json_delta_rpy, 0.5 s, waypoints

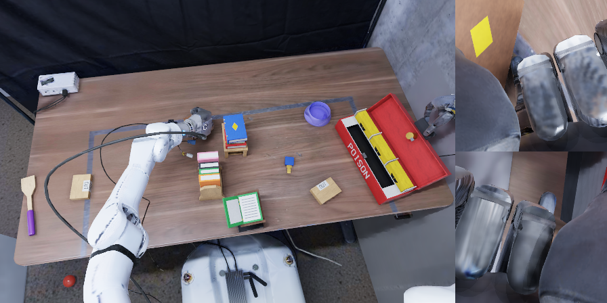R 511 -672 154, -29 -3 -96, -78 58 22, 54, tips -57 -134 241, -55 -199 241, -25 -147 137, -3 -149 134, 15 -155 126. L 743 93 24, 78 23 -57, 30 -96 2, 87, tips -84 117 227, -88 221 225, -35 153 129, -16 156 127, 5 164 120. Camera 117 77 1038, 43 -8 -90, -18 -98 0

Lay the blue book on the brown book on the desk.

{"right": {"rotation": {"roll": 0.1, "pitch": 0.0, "yaw": 0.0}, "grip": 0.58, "thumb": {"thumb_x": 0.2, "thumb_y": -0.3, "thumb_z": 0.0}}, "left": {"position": {"x": -27.9, "y": -35.3, "z": 160.4}, "rotation": {"roll": 0.3, "pitch": -0.1, "yaw": -4.9}, "grip": 0.96, "thumb": {"thumb_x": 0.2, "thumb_y": 0.5, "thumb_z": 0.1}, "index": {"index_x": 0.2, "index_y": -0.5, "index_z": 0.2}}}
